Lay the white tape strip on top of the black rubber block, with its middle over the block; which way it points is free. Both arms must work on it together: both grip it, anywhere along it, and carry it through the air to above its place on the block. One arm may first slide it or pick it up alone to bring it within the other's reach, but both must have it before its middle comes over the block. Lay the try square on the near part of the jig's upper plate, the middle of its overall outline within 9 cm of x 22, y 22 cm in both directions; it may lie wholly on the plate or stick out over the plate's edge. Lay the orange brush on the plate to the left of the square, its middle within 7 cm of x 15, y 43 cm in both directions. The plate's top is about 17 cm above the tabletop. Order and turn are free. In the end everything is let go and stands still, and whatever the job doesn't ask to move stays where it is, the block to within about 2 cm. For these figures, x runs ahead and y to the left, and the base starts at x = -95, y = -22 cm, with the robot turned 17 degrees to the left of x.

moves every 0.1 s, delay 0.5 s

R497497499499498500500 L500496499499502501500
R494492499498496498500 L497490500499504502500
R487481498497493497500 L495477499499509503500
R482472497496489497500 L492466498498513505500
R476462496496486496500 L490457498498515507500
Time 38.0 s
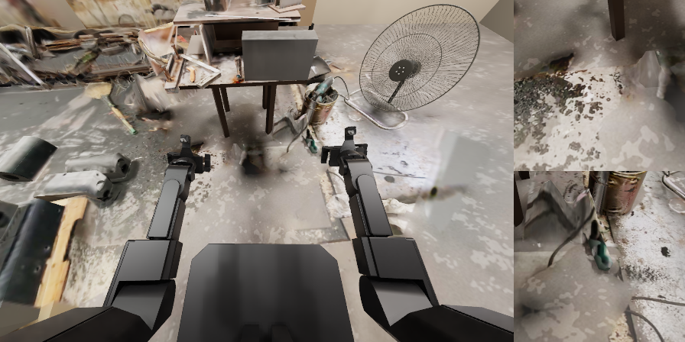C560 R579626350513550586599484495099e582607232 L438635346490558581599514502099e432606230

R476459495496485495500 L493455498498516507500
R472454498497484496500 L494454499499517507500
R474453499497484495500 L494451502499517507500
R474455498496484495500 L492451502499517508500
R474457497496485495500 L493452500499517507500
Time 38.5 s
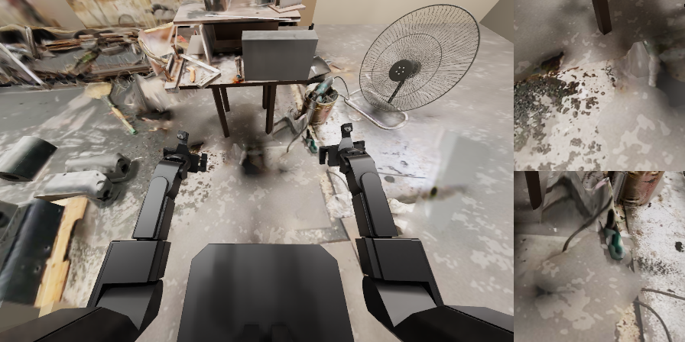C560 R572622347503560580598482510099e585605233 L437628344501564577597518485099e423603231

R473457497496485495500 L493454499498517507500
R473459496496484496500 L493455499498517507500
R474459497496485495500 L492455500499517508500
R476460496495485495500 L492456499498516508500
R473460496496484496500e525467544 L492457498497516508500
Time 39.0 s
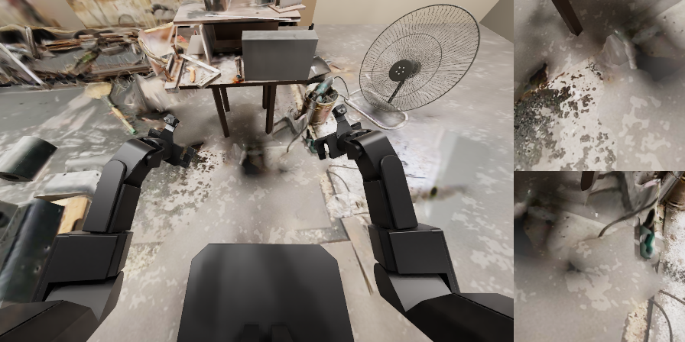C560 R559604344486570570590481538099e591601242 L435610341517571568586523454099e406592235

R475461497496485495500e550442550 L492458499498516508500
R480464494495485491500 L489461499497516508500
R480464494495484490500 L488464499495515507500e470443520
R476466493495484493500e525425547 L486464500496514507500e471438519
R476468493495484493500 L483464498496515509500
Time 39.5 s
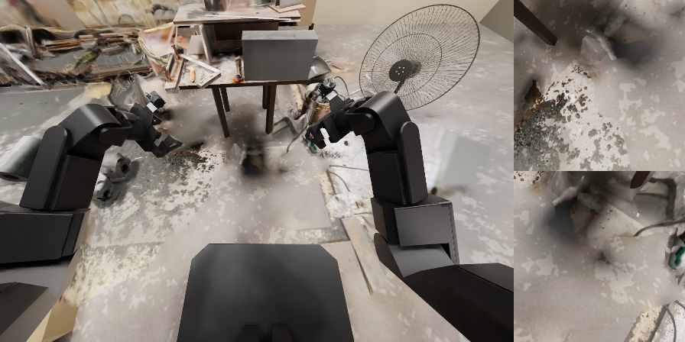C560 R543587340469578554576486563099e596591260 L434590338531577555565526428099e391576244

R481469494495485492500 L487464499495514508500
R479469495494486494500e499434533 L489464501495514507500e490448520
R481470497494487493500e494432530 L488463500496514507500e491444517
R484469500494488493500 L481463499496513509500
R481470499493488494500 L485465499496513507500
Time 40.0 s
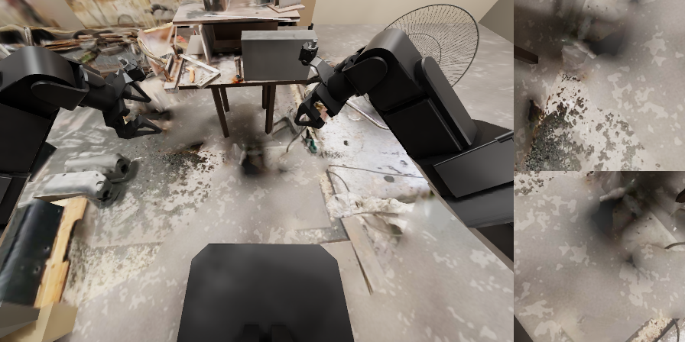C560 R530569336463587534553489584099e611560283 L432571335537584539536525410099e380553254

R476470498493487494500e478440521 L488466500495513507500
R486481501497492495500e486457513 L486477501497506506500e500451505
R499493507501500497500 L486491504500498504500
R503507503 L492506500
R504508502 L493505500
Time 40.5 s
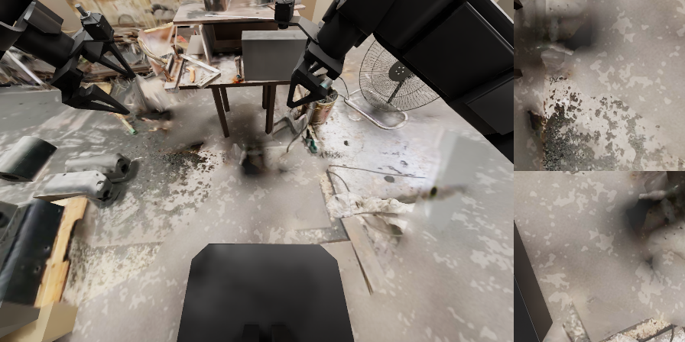C560 R519553332463592512530499596099e609532296 L431554332538590519504519402099e377531262

R504506502 L494503500
R504505502 L494503500
R504505502 L495502501
R503503502 L496502501
R502502501 L498502500
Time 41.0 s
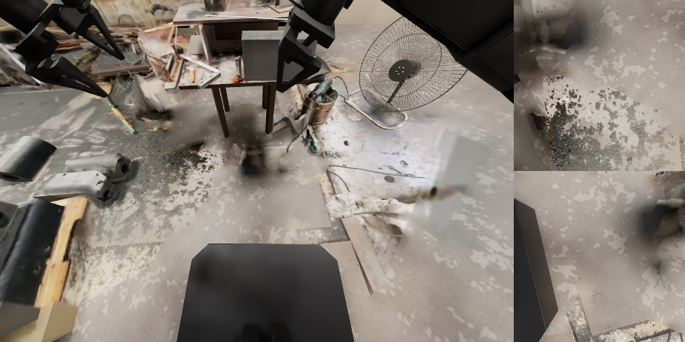C560 R514546331465593507521500598099e604520301 L429547333535592516497518402099e377517265

hold
hold
hold
hold
B505499500
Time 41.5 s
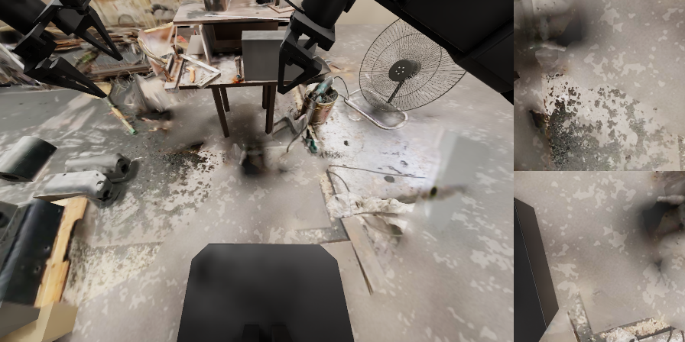C560 R515547331466594507522500598099e604520301 L428548333535592516498518402099e377517265

B510498500
B514497500
B518496500
B520495501
B520495501
B520495501
B520495501
B520495501
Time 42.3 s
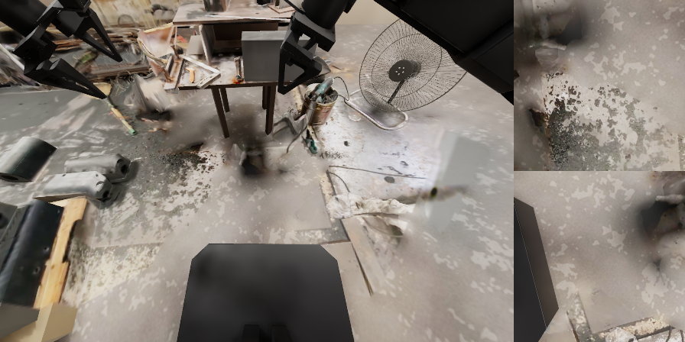C560 R515547332466594507522500598099e604520302 L428548333534593516498518402099e377517265

B520495501
B520495501
B520495501
B520495501
B520495501
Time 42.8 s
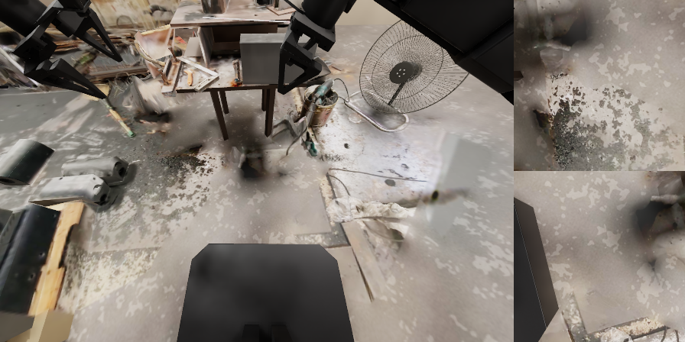C560 R515547334466594507521500598099e605520304 L428548335534593516499518402099e377517267

B520495501
B520495501
B520495501
B521495501
B521495502
